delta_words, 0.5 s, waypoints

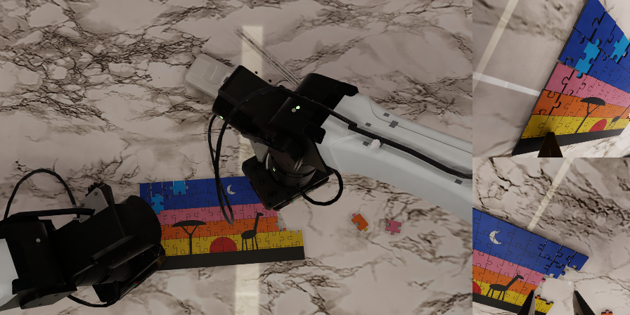R 76 812 233, -3 100 0, 86 2 50, 33. L -89 843 147, 44 88 19, 72 -47 51, 0. Camera 859, 2 95 32, 100 -2 0

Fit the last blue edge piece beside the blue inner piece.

R right 16 up 11 away 5 tipaway 1 ccw 52 close 5 L left 6 down 6 near 2 tipnear 1 tipleft 2
